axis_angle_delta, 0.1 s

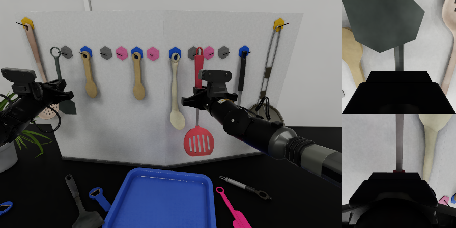R 532 -129 374, 98 18 3, -18 98 0, 21. L 588 330 386, 97 -15 20, 15 99 0, 11. Camera 1 -12 549, 90 -4 -43, -5 -100 0

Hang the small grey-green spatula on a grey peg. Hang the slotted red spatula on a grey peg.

right position: 0.0 0.0 0.0; rotation: 0.28 0.60 0.75 0.1; gripper: 0.0
left position: 1.2 -0.6 -0.5; rotation: -0.01 0.30 -0.96 0.8; gripper: 0.0
